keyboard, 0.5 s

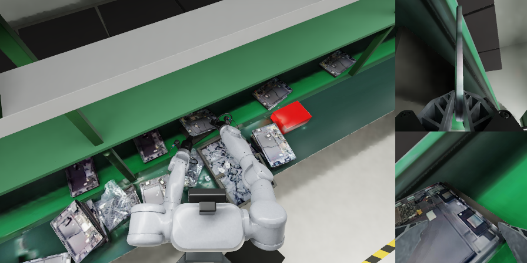R 109 1247 755, -22 62 75, 88 46 -12, 78. L -48 1182 628, 25 32 92, 32 -92 23, 8. Camera 1292, -1 88 48, 100 1 0

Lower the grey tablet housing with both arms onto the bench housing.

R> d55 r67 s60 q11 j8 x18 L> a11 r49 s42 i5 e4 l7 x8
